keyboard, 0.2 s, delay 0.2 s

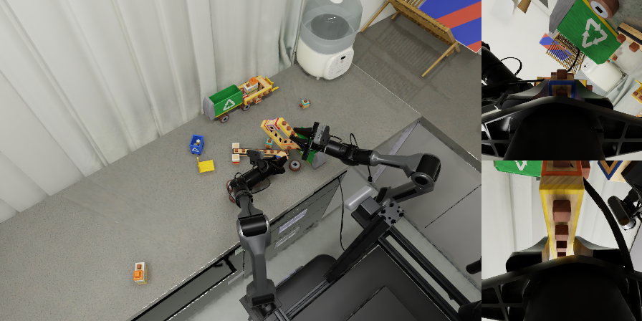R 207 1054 767, -93 2 38, -37 10 -92, 31. L 162 1156 720, 77 6 63, -53 62 58, 31. Camera 1302, 0 85 52, 100 0 0

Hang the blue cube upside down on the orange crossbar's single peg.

R> x31 L> x31
